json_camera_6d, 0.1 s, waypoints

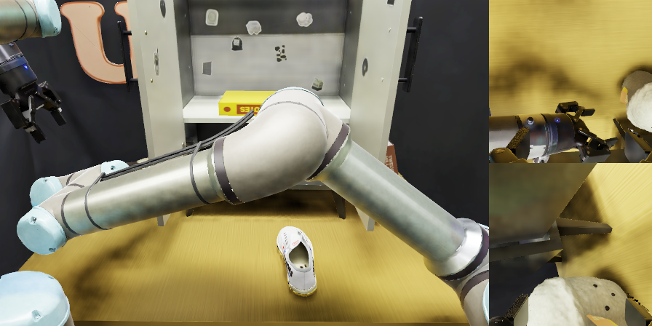R -287 75 971, 33 4 94, -27 96 5, 88. L -449 -73 809, 36 82 44, 6 -49 87, 87. Camera 591, -2 -92 -40
{"right": {"position": [-0.287, 0.075, 0.971], "rotation": [0.904, 0.274, -0.329, -0.272, 0.961, 0.053], "gripper": 0.088}, "left": {"position": [-0.449, -0.073, 0.809], "rotation": [-0.931, 0.289, 0.224, 0.056, -0.491, 0.869], "gripper": 0.087}}

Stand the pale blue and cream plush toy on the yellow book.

{"right": {"position": [-0.265, 0.106, 1.023], "rotation": [0.899, 0.152, -0.412, -0.139, 0.988, 0.062], "gripper": 0.087}, "left": {"position": [-0.449, -0.073, 0.809], "rotation": [-0.930, 0.291, 0.224, 0.056, -0.490, 0.870], "gripper": 0.088}}
